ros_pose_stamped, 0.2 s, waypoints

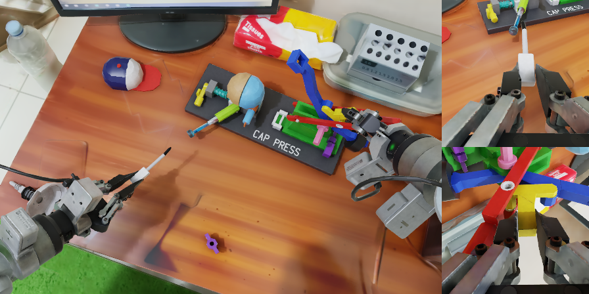R 570 -115 177, 55 43 -72, 8 82 56, 15. L 359 207 105, 77 -39 -50, -46 -89 0, 15. Camera 240 4 842, 29 10 -95, 32 -95 0
right_pose: {position: {x: 0.5701, y: -0.1154, z: 0.1774}, orientation: {x: 0.123, y: 0.918, z: 0.271, w: 0.262}}
right_gripper: {position: 0.0148}
left_pose: {position: {x: 0.3592, y: 0.2071, z: 0.1051}, orientation: {x: 0.842, y: -0.203, z: 0.487, w: 0.117}}
left_gripper: {position: 0.0154}

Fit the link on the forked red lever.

right_pose: {position: {x: 0.5701, y: -0.1155, z: 0.1775}, orientation: {x: 0.124, y: 0.918, z: 0.271, w: 0.261}}
right_gripper: {position: 0.0000}
left_pose: {position: {x: 0.3606, y: 0.2029, z: 0.1172}, orientation: {x: 0.841, y: -0.198, z: 0.487, w: 0.124}}
left_gripper: {position: 0.0000}
